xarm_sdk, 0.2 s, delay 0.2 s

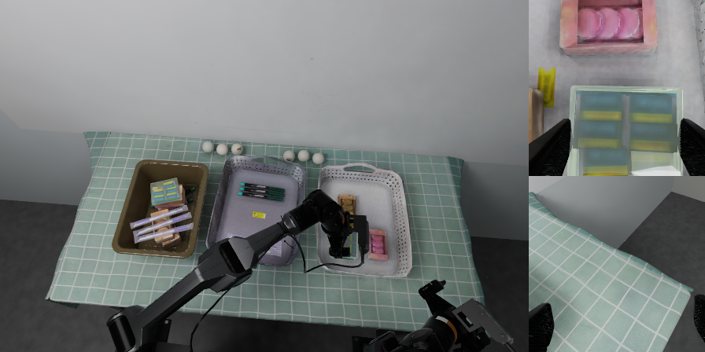R 118 -445 183, 51 -64 -57, -78 -62 -1, 100. L 294 -227 54, -3 -49 -87, -100 6 1, 76. Camera -30 0 980, 49 2 -87, 8 -100 2
right.set_servo_cartesian([118.1, -445.2, 183.4, -179.5, -55.0, -52.0])
right.set_gripper_position(850)
left.set_servo_cartesian([293.7, -226.8, 54.0, 179.6, -29.7, -93.0])
left.set_gripper_position(645)

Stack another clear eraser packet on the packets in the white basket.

right.set_servo_cartesian([118.1, -445.2, 183.3, -179.5, -55.0, -52.0])
left.set_servo_cartesian([295.0, -227.2, 56.2, 180.0, -29.9, -93.1])
left.set_gripper_position(534)
